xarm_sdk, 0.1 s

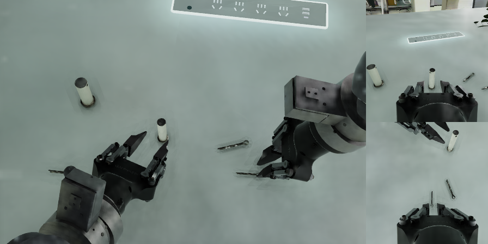R 570 -155 26, -2 35 -94, 100 6 0, 17. L 586 12 49, 81 -24 -54, -28 -96 1, 36. Camera 319 -67 706, 42 6 -91, 13 -99 0
right.set_servo_cartesian([569.8, -155.5, 26.0, -179.9, -20.3, 93.4])
right.set_gripper_position(144)
left.set_servo_cartesian([585.9, 12.2, 49.4, 179.1, -57.5, -15.6])
left.set_gripper_position(302)

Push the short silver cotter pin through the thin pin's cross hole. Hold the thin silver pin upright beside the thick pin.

right.set_servo_cartesian([569.6, -154.5, 24.1, -180.0, -20.3, 93.6])
right.set_gripper_position(153)
left.set_servo_cartesian([585.2, 13.1, 46.7, 179.3, -57.3, -15.8])
left.set_gripper_position(299)
